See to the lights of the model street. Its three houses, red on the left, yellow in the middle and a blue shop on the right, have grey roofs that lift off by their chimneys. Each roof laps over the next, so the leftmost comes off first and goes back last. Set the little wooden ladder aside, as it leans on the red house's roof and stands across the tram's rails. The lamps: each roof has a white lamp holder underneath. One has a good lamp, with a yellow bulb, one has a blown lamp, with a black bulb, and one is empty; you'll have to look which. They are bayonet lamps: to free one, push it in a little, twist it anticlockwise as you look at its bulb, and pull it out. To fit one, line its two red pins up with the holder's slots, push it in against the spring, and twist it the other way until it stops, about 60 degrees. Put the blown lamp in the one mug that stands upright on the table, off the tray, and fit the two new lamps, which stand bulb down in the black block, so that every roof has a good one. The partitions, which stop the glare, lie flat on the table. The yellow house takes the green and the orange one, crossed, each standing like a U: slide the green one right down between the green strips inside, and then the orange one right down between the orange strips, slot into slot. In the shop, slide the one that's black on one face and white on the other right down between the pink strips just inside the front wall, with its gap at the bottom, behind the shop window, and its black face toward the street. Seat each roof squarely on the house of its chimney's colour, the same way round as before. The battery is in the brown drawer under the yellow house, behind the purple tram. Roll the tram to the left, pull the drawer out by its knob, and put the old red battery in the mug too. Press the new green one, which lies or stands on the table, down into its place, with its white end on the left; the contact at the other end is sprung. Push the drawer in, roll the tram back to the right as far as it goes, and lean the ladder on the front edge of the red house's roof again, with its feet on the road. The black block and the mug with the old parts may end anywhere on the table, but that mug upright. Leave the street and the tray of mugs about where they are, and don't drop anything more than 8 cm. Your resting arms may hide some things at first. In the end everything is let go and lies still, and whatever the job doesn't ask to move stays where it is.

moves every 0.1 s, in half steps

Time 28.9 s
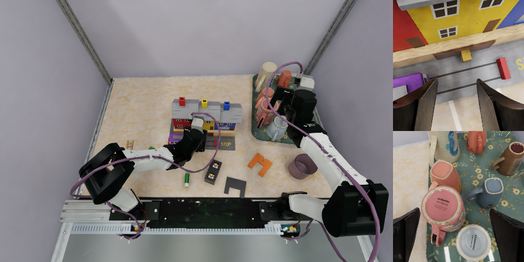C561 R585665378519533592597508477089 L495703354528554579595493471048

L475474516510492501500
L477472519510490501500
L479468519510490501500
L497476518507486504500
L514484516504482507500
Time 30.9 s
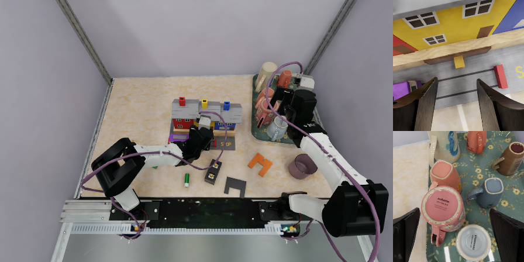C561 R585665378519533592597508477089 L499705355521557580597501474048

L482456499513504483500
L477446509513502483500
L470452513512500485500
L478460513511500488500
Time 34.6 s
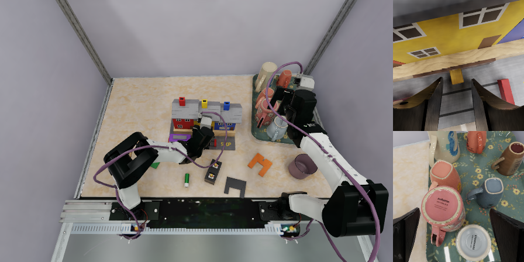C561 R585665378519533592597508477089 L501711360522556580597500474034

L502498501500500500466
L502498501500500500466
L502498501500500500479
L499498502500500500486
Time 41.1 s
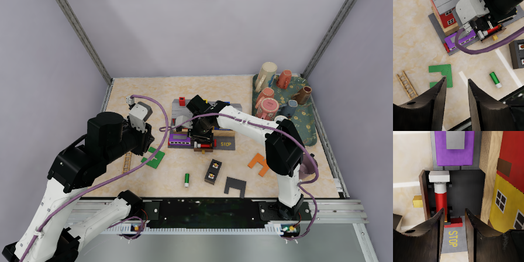C561 R497700352463592512506490599025 L456643325541557571586502449026

R516520477490502489500 L511498515497494495500
R516520479492502490500 L509496515497494495500
R513520481492500490500 L509494515499494496500
R514520479492500492500 L509494515500494494500
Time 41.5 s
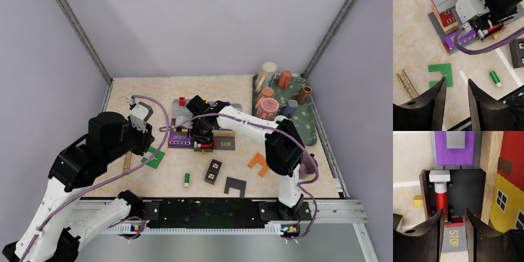C561 R497700352464592512506490599025 L456644325541558571586502449026

R514520479492500492500 L509494515500494494500
R514520479492500492500 L509494515500494494500
R513518481492500492500 L509494515500494494500
R511518480492500492500 L511494515500494494500
R511518480492500492500 L509492515500494494500
R511518480492500492500 L509494515500494494500
R511518480492500492500 L509494515499494496500
R511516480492500492500 L509492515500494494500
R511516482492500492500 L509492515500494494500
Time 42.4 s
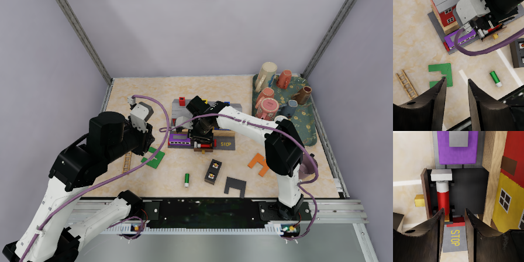C561 R498701351465593511506491599025 L457644325541558570586502449026

R510514484494500492500 L507492514500494494500
R509510488495500495500 L509492513500494494500
R506508491 L509492515500494494500
R506508491 L509492515500494494500
R506508491 L507492514500494494500
R506508491 L509492513500494494500
R506508491 L509490513500494494500
R506508491 L507490512500494494500
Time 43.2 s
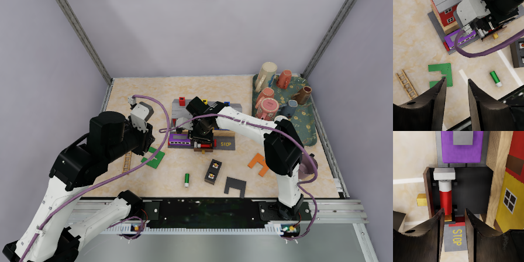C561 R498702350466594510506492599025 L457644326541558570586502449026

R506508491 L507492514500494494500
R506506493 L507490514500494494500
R505506495 L507490512502494494500
R503504497 L507490512500494494500
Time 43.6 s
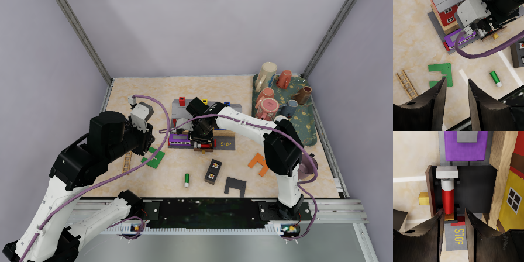C561 R499702349467594509506493600025 L457644326541559570586502449026

L507490512500494494500
L507490512500494494500
L507490512500494494500
R497500497 L507490512502494494500
R491498494 L507490512502494494500
R491498494 L507490512500494494500
R494496498 L507490514500494494500
R495494503 L507490514500494494500
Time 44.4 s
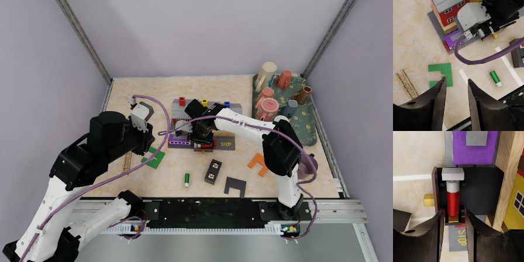C561 R498703348468594507506494600025 L457644326541559570586502449026

R498492508 L507490512502494494500
R496492507 L507490512502494494500
R496492507 L507490512500494494500
R498492508 L507490514502494494500
R496492507 L507490512502494494500
R496492507 L507490512502494494500
R496492507 L507490512502494494500
R496492507 L505490514502494494500
R496492507 L505490514502494494500
R496492507 L507490514500494494500
R496492507 L507490512500494494500
R496492507 L507490512500494494500
R496492507 L507490512502494494500
R496494507 L507490512502494494500
R497494505 L507490512502494494500
R498494506 L507490514502494494500
R497494505 L505490514502494494500
R498494506 L505490512502494494500
R498494506 L507490512502494494500
R497494505 L507490512502494494500
R497494505 L505490512502494494500
R498494506 L505490512502494494500
R498494506 L505490512502494494500
R497494505 L505490512502494494500
R497494505 L505488512502494494500
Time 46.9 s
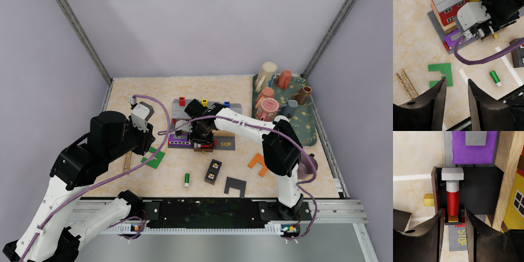C561 R498703348468595508506494600025 L457644326541559570586502449026

R498494506 L505490512502494494500
R497494505 L505488512502496494500
R497494505 L505488512502496494500
R497494505 L506486510503496495500
R498494506 L506486510503496495500
R498494506 L506486510503496495500
R497494505 L504486509503496495500
R498496506 L504486509503496495500
R498496506 L504486509503496495500
R499496504 L504486509503496495500
R499496504 L504486509503496495500
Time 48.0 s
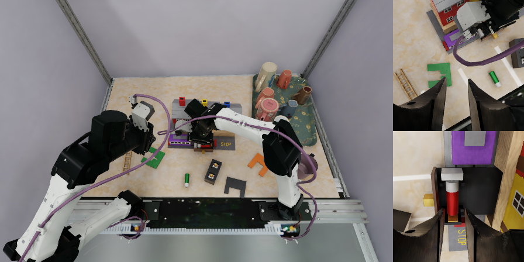C561 R498703348468594508506494600025 L457645326540559570586501449026

R499496504 L504486509503496495500
R499496504 L504486507503498495500
R499496504 L504488507503498495500
R500508500498500499500 L504488507503498495500
R502520499497500497500 L502488507
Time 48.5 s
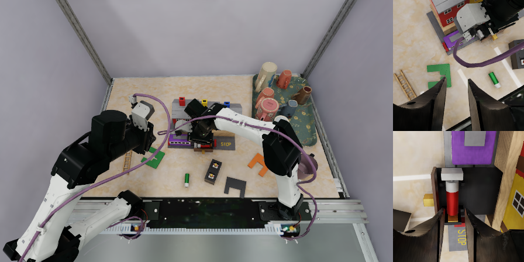C561 R498703348468594508506494600025 L457644326541559570586501449026

R503534497493500494500 L502488507
R505546495492500492500 L502490507
R505544495492500492500 L502490507
R505536495493500494500 L502490507
